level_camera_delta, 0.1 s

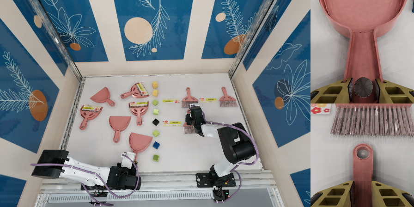R 217 954 520, -3 72 70, 100 1 4, 18. L -141 953 232, 22 70 67, 97 -6 -25, 23. Camera 974, -1 84 55, 100 1 0

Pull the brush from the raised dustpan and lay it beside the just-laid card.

R505499503502503499482 L483505506505499509477
